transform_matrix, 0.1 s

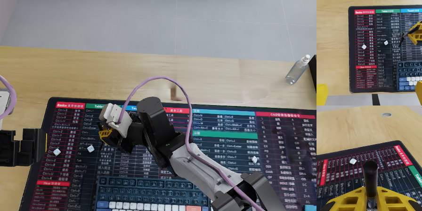R 376 153 130, 19 90 -39, 98 -22 -2, 9. L 271 291 313, 47 -2 -88, 0 -100 2, 94. Camera 75 0 852, 47 2 -88, 6 -100 1
right matrix: 0.102 0.976 0.192 0.376 0.377 -0.216 0.901 0.153 0.921 -0.019 -0.390 0.130; gripper: 0.009
left matrix: 0.881 0.002 0.473 0.271 0.012 -1.000 -0.018 0.291 0.473 0.022 -0.881 0.313; gripper: 0.094

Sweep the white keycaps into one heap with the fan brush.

right matrix: 0.069 0.986 0.153 0.377 0.354 -0.168 0.920 0.190 0.933 -0.010 -0.360 0.143; gripper: 0.000
left matrix: 0.881 0.002 0.473 0.270 0.012 -1.000 -0.019 0.290 0.473 0.022 -0.881 0.313
